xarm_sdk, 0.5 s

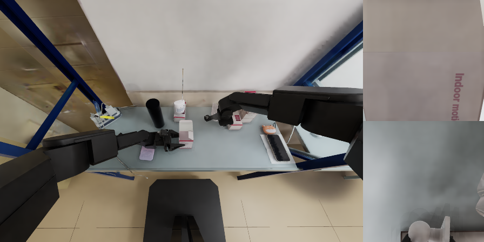R 552 -229 37, 1 -27 -96, 100 1 0, 20. L 438 16 64, 0 -100 -1, -100 0 0, 47. Base. Camera 220 26 627, 51 -1 -86, -1 -100 0
right.set_servo_cartesian([551.8, -229.4, 37.3, 179.7, 15.8, 90.2])
right.set_gripper_position(173)
left.set_servo_cartesian([438.0, 15.7, 63.6, -165.9, -89.4, -104.0])
left.set_gripper_position(398)
base.move(0.0, 0.0, 0.0)

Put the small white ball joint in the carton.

right.set_servo_cartesian([543.4, -222.3, 39.2, 180.1, 14.8, 91.0])
right.set_gripper_position(128)
left.set_servo_cartesian([436.0, 17.2, 60.7, -169.5, -88.8, -100.4])
left.set_gripper_position(380)
